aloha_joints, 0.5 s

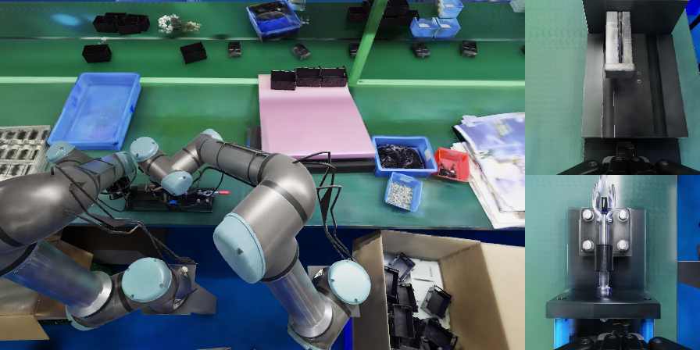R joints 139 -60 90 -120 -90 -40, 323 298 82, -1 0 -100, -100 0 1, 0. L joints 113 -79 127 -130 -108 -65, 351 484 40, -1 -35 -94, -100 1 0, 0. Camera -122 -46 1039, 49 1 -87, 1 -100 0
[1.977, -1.381, 2.221, -2.261, -1.892, -1.130, 0.00, 2.429, -1.047, 1.577, -2.095, -1.569, -0.707, 0.00]

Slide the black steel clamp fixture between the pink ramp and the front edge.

[1.962, -1.402, 2.235, -2.261, -1.893, -1.146, 0.00, 2.418, -1.065, 1.597, -2.099, -1.568, -0.718, 0.00]
